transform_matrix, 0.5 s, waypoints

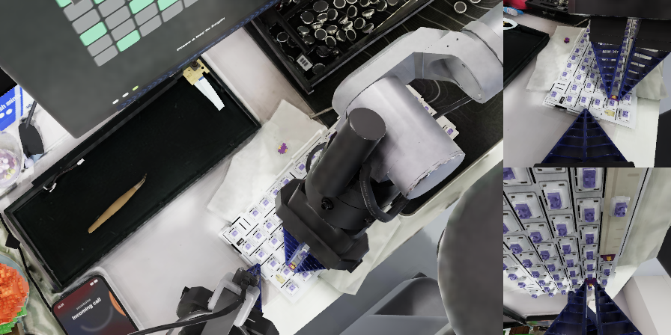R 175 13 20, -11 39 -91, -99 -11 8, 12. L 199 58 15, 35 -75 -56, -91 -42 1, 0. Camera 165 91 861, 16 -13 -98, -62 -78 0
right matrix: 0.072 -0.991 -0.115 0.175 -0.915 -0.112 0.388 0.013 -0.397 0.077 -0.914 0.020; gripper: 0.012
left matrix: 0.239 -0.906 0.348 0.199 -0.502 -0.422 -0.755 0.058 0.831 0.006 -0.556 0.015; gripper: 0.000

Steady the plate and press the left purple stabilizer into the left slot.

right matrix: 0.235 -0.969 -0.076 0.185 -0.885 -0.246 0.396 0.004 -0.402 -0.026 -0.915 0.047; gripper: 0.027
left matrix: 0.242 -0.906 0.348 0.199 -0.502 -0.423 -0.755 0.058 0.831 0.008 -0.557 0.015
